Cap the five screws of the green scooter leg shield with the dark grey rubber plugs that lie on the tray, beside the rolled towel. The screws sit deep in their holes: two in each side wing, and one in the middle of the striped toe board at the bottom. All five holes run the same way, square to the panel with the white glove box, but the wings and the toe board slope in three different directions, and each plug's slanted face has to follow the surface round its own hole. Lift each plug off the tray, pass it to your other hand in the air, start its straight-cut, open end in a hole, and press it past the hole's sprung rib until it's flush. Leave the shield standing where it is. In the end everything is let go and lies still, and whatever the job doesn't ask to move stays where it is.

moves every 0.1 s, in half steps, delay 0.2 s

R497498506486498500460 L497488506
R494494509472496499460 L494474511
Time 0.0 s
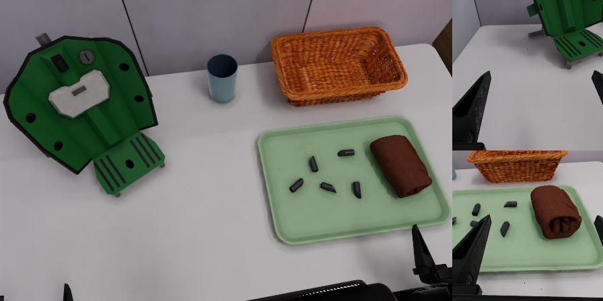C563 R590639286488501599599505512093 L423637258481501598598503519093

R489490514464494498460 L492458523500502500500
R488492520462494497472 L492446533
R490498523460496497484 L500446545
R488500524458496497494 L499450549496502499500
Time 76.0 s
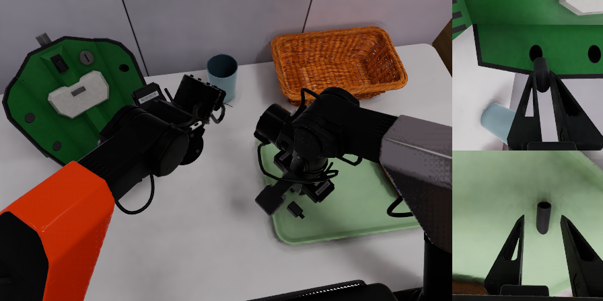C563 R535661310500600500434500575032 L458630342449553568474415546013

L492512511
L492512511
L494514511
L494514511
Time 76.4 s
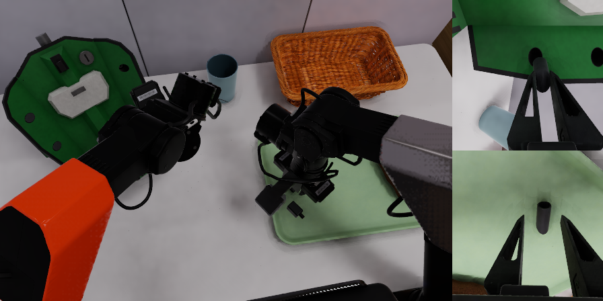C563 R535661310500600500434500575032 L457632344449553568474415546013

L494514513
L493516515
L500500500
L500500500500500500490
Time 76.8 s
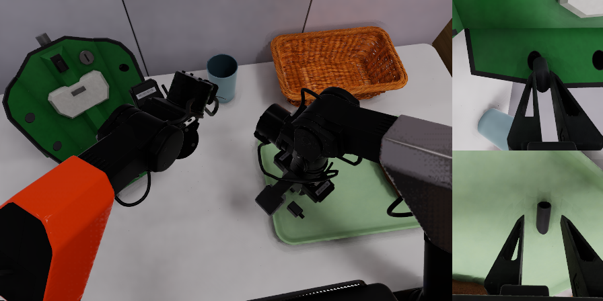C563 R535661310500600500434500575032 L456632346449552568475415546013

hold
hold
L507496495
L510492488
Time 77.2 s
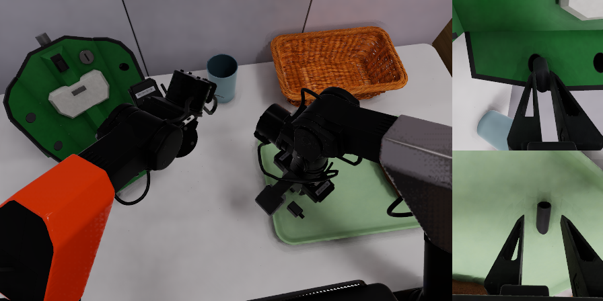C563 R535661310500600500434500575032 L455633346449553568474415546013

L513490484
L513488484
L511488486
L509490485
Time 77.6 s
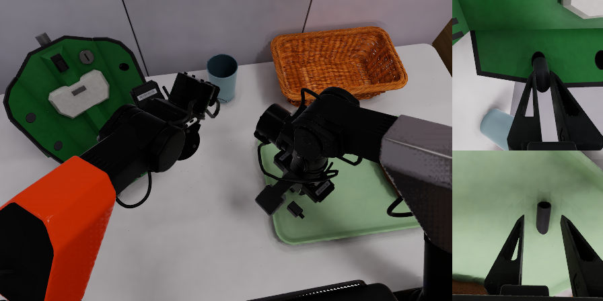C563 R535661310500600500434500575032 L456633344449553567475415547013

L509490483
L509492483
L508494487
L505496493
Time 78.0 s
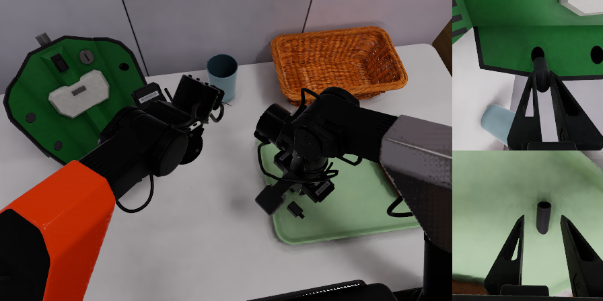C563 R535661310500600500434500575032 L458631342449553568474415546013

L500500498
L497504504
L497504504
hold
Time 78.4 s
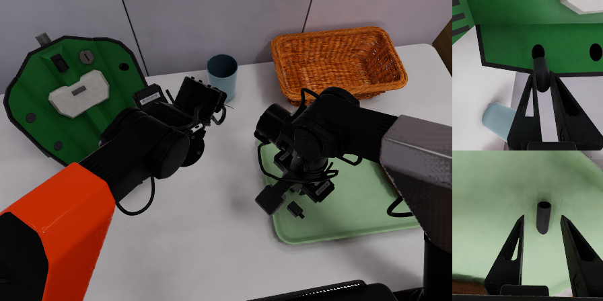C563 R535661310500600500434500575032 L458631341449553568474415547013

hold
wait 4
L497502506
L496506509
L496508513
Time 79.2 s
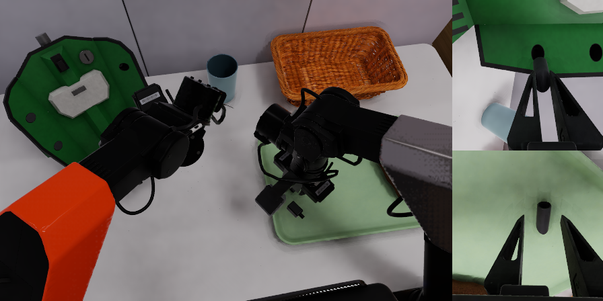C563 R535661310500600500434500575032 L458631342449552568474415546013

L496512513
L496512513
L494512511
L496512511
